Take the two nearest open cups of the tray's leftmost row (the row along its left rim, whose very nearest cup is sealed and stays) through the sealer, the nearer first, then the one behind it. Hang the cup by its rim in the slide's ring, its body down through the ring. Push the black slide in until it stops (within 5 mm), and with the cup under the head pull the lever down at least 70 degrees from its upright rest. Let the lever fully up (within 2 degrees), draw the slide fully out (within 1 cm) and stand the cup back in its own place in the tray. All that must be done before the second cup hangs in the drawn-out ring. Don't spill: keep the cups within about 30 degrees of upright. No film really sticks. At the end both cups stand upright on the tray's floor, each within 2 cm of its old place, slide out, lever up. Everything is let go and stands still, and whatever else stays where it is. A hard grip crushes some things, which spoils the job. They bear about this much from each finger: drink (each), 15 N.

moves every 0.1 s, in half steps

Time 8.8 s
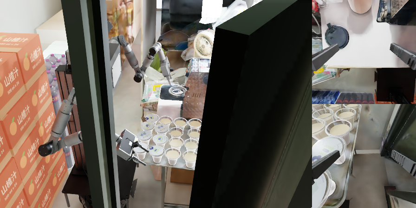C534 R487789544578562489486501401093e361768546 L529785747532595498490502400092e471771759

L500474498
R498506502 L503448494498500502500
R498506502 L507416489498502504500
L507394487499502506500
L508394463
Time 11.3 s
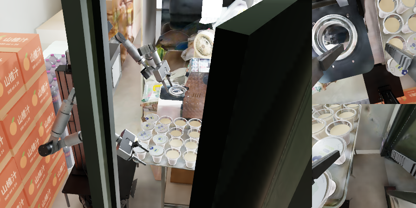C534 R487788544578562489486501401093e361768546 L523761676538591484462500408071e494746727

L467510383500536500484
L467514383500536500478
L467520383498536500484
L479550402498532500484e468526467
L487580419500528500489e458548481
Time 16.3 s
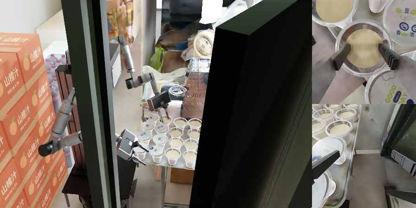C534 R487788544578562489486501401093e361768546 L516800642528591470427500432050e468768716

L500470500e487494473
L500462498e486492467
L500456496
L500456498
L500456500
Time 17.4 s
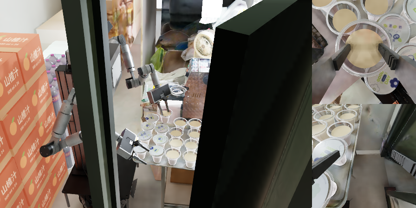C534 R487788545578562490486501401093e363769546 L515785642528591470427500432050e469762708

R557434540502492482493 L508424519500492498500
R570416551502490478493 L514406533500490498500
R579406556501488476492 L517398542500488500500
R581404557501488474494 L519396546500486500500
R581402559501488474492 L525408562500482498500e555442502
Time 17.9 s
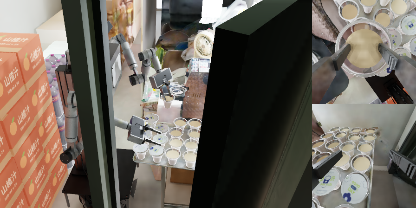C534 R508763560591542499497504400082e389781550 L520759653531591474435500424050e477749701

R581402559501488476493 L529420575498478498500e559450520
R581402559501488476492 L537448593500474500500
R579402560501488474494 L540472602500470500500
R579402560501490474491e601496539 L540490608500468500500
R579402560501490476493e599490539 L542496608500468500500
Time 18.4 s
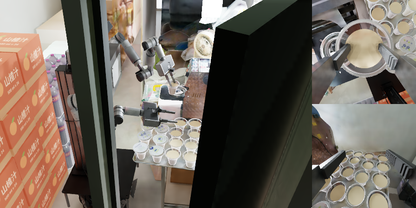C534 R529738576597521510509505400071e419783557 L529750678537591482457500410050e487744709

R579402562503488475492 L542508604500468500500e527510559
R579402560501488474494 L539516600500468498500e523516564
R579402560501488474492 L529546565502474500500
R579402560501488476493 L521572530500480500500
R575404558501488476492 L515582508500486500500
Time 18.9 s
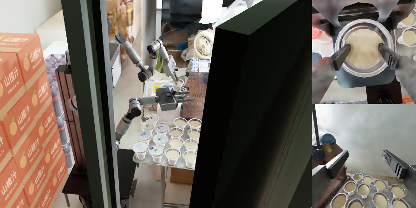C534 R550713591598498520520503402060e441777563 L538760695541591492480500402050e488752722

R573408556501488476494 L512580503500488500500
R557428546502492482494 L508566501500488500500
R542446534500494486500 L504552502500488500500
R520472518499496492500 L500532500500494502500
R504490504 L500516500
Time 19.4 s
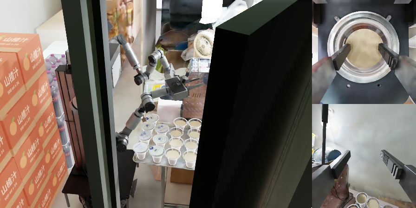C534 R561698600595485526527500404054e453770565 L539774695541591495488500401050e481761725

L500506500500500500485
L500502500500500500485
L500500500500500500492
hold
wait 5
L494478503
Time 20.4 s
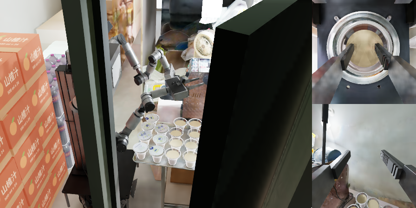C534 R561698600595485526527500404054e453770565 L539774695541591495488500401037e481761726

L489458505
L453468507501500510500
L415488510502500518500
L406508508502500518500
L412520508502500516500
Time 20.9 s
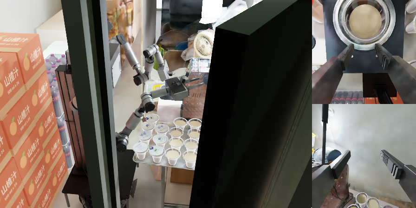C534 R561698600595485526527500404054e453770565 L522770698531595497488501401037e480759719

L436534507501500510500
L460544504
L476538503
L486528502
L494514501
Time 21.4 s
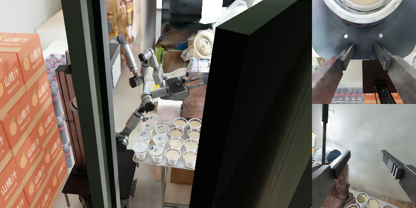C534 R561698600595485526527500404054e453770565 L514777699528596497488500401037e473766720

L500504502
L500500500
hold
R508496521 L526500497499500492500
R515490545502498500500 L552500494498500482500
